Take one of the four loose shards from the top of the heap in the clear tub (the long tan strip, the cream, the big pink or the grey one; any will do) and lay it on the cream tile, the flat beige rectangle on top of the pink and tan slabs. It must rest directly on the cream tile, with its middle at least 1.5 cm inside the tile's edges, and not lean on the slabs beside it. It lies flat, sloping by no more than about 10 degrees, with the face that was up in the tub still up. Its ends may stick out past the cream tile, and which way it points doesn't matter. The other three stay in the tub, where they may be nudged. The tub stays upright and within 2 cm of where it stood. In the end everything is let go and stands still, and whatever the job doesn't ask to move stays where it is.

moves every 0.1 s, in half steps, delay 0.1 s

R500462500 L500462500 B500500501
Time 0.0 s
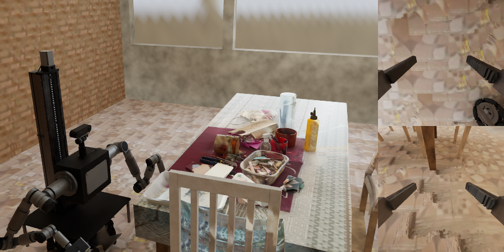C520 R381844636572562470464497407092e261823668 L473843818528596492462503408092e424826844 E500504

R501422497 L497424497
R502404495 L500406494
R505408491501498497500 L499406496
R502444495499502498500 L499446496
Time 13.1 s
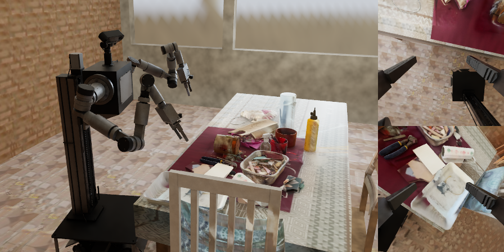C520 R498661643552585493531474408092e446656620 L506659837529596498487502401092e475638880 E477540

B518500512
B518500512
B518500512
B518500512
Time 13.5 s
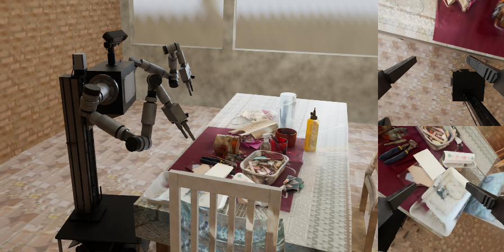C520 R506661645552585494533474409092e454656621 L508659840529596499489502401092e477638881 E477540

B518499512
B519499512
B519499512
B519500511
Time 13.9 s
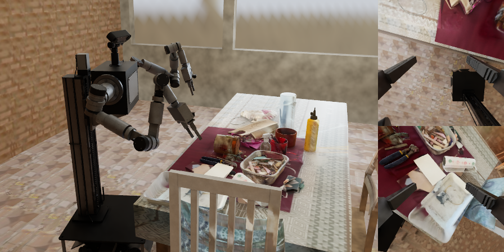C520 R513661648553585496535474410092e462656622 L511659842529596500492502400092e479638883 E477540

B519500511
B518500511
B518500512
B518499512
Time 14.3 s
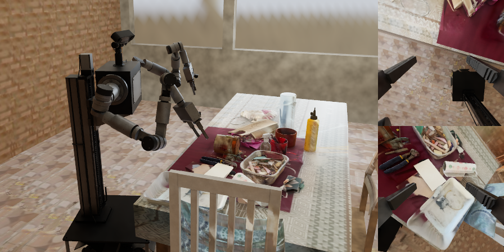C520 R520661650553585497537474411092e470656623 L514659844529596501494502400092e481638885 E477540

B518499512
B519499512
B519500512
B519500512
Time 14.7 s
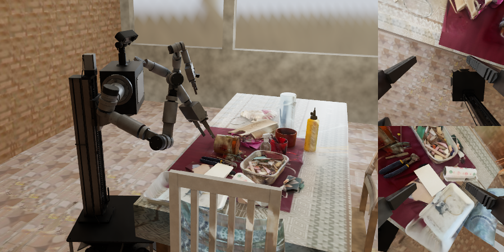C520 R527661653553585498539474412092e477656624 L516659847529596501496502400092e482638886 E477540

B519500512
B518499512
B518499512
B518499511
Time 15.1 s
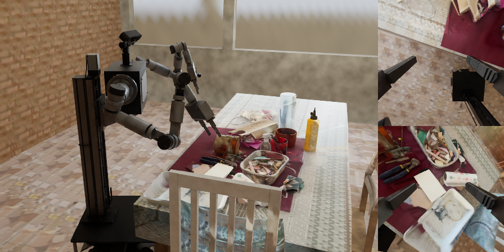C520 R534661656553585499541474413092e485656626 L519659849529596502499502400092e484638888 E477540

B518500511
B519500512
B519500512
B519499512
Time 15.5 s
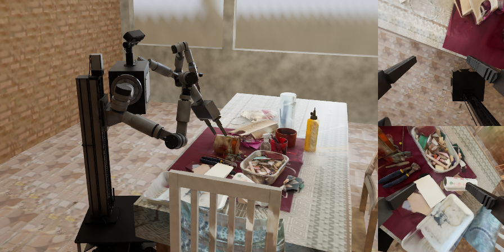C520 R540661658553585500543474414092e492656628 L521659851529596503501502400092e485638889 E477540

B519499512
B518499511
B518500511
B518500511
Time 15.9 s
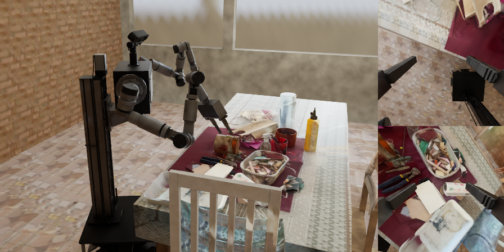C520 R547661661553585502545474415092e500656630 L523659854529596503503502400092e487638891 E477540

B519500512
B519499512
B519499512
B519499512
